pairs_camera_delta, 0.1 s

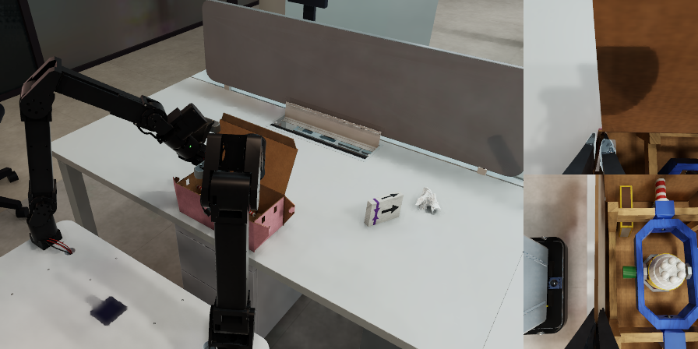R -105 80 1178, -46 46 76, 61 -47 64, 3. L -157 -34 1318, 38 37 85, 80 34 -50, 7. Camera 833, 0 -82 -57

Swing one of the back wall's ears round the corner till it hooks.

R: position x=+0 y=+7 z=+0 rotation rx=-1.2 ry=-0.2 rz=-0.5 grip=-3 | L: position x=-2 y=+11 z=-1 rotation rx=-1.5 ry=-0.4 rz=+1.5 grip=-7
